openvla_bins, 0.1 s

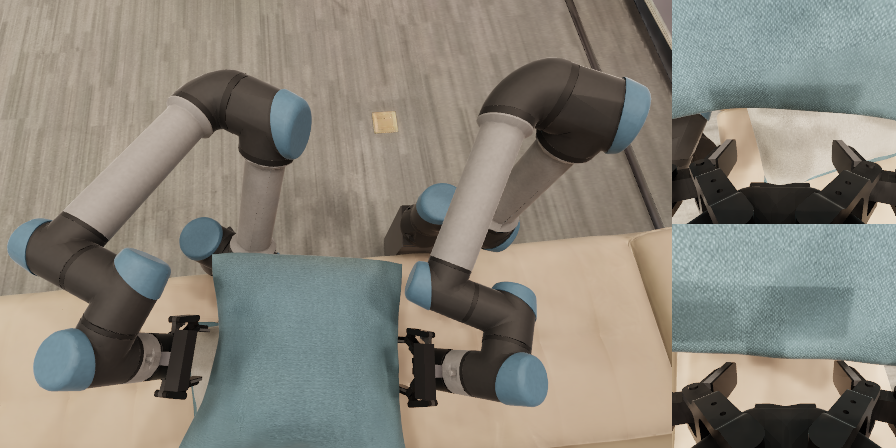R 135 303 765, -52 24 82, 5 -95 30, 85. L -273 263 713, 26 31 91, -5 95 -31, 85. Camera 1534, 0 -30 -95

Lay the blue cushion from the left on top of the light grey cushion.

126 129 127 129 129 126 255 125 132 128 129 129 126 255
